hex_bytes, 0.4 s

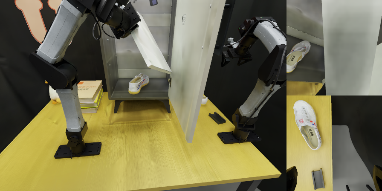R 511 244 803, -3 88 48, 100 -2 10, 98. L -36 37 601, 35 27 90, 80 -59 -13, 16. Camera 550, 0 49 87, 100 1 0

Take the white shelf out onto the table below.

8008008008008008000007246AB6BB6DE5B080CFFF
